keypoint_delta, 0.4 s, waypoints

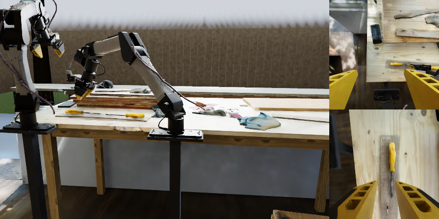R -407 221 1253, -37 93 7, 20 1 98, 34. L -574 21 1331, 8 88 46, 99 -2 -13, 94. Camera 326, 0 22 97, 100 0 0

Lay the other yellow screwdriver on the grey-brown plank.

R500498500498501497500500506 L500500500500500500500500500
